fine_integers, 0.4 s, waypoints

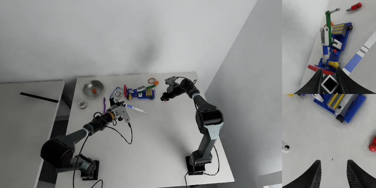R 390 -163 133, 19 46 -87, 55 -78 -30, 37. L 325 110 183, 75 -49 -44, -63 -32 -71, 20. Camera -187 15 1029, 57 -2 -82, -4 -100 -1
39012,-16292,13306,-25952,-7226,-4378,3686,32476,11020,18283,-18592,17127,-15507,1979

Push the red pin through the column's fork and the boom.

41381,-19361,8111,-30293,-2802,-4124,3750,32251,10407,18156,-17971,17673,-15480,0
